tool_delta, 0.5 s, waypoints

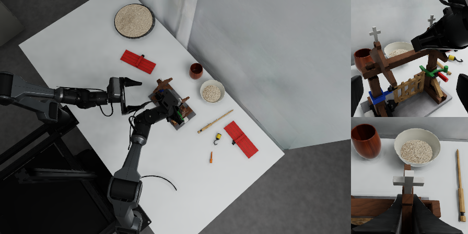R 16 948 309, 58 65 49, 64 0 -77, 8. L -154 910 336, 96 26 13, 13 0 -99, 99. Camera 1132, 0 97 26, 100 0 0

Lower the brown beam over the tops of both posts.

R493499504500500500492 L500500500500500500501
